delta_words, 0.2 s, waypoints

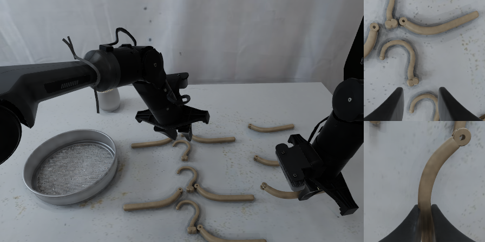R 235 418 282, -7 100 2, -20 -3 98, 12. L -4 395 425, 31 93 21, 92 -24 -32, 32. Camera 485, 0 64 77, 100 1 0

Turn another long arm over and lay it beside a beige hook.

R left 49 up 46 away 2 tipnear 3 cw 24 tipleft 15 close 12 L left 4 up 67 near 28 tipnear 10 ccw 9 tipright 14 open 1
